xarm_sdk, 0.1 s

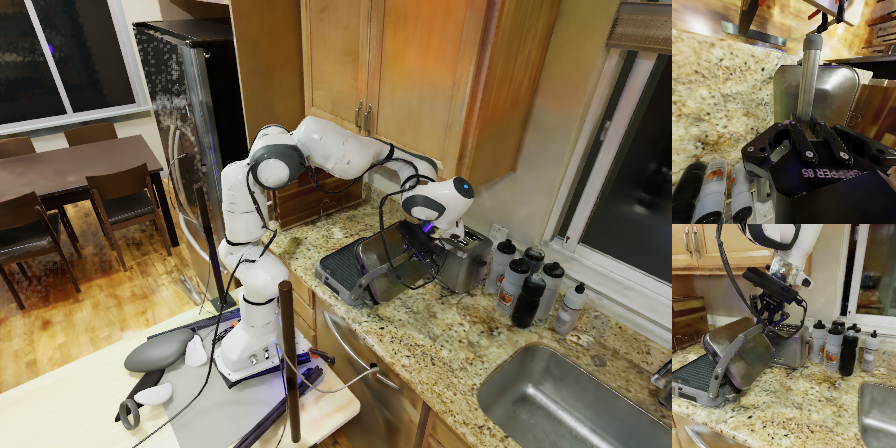R 463 -160 302, 1 44 -90, -6 90 44, 22. Camera -319 -803 1060, 51 67 -55, 80 -60 0
arm.set_servo_cartesian([463.1, -160.5, 302.5, 153.8, 1.9, -177.0])
arm.set_gripper_position(218)

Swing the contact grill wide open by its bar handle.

arm.set_servo_cartesian([463.0, -169.0, 289.1, 149.8, 0.1, -176.1])
arm.set_gripper_position(0)
